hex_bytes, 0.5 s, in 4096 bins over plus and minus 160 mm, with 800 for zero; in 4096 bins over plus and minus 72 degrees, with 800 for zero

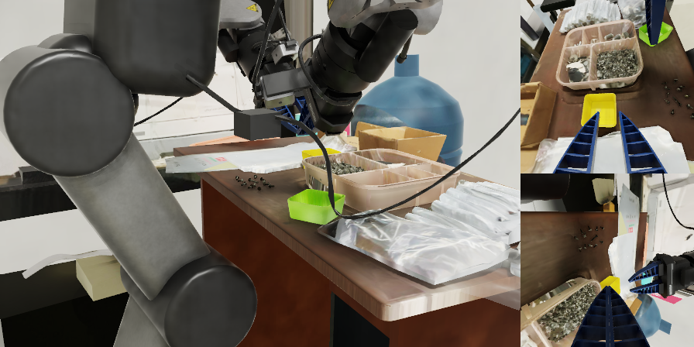R 71 165 875, -28 66 70, -22 -75 62, 0. L 81 189 1019, 42 64 -65, -89 12 -45, 26. Camera 267, 0 26 96, 100 0 0

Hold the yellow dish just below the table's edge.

8497AD7EF80F8167C8FFF80580C8197EC7F881ABFE
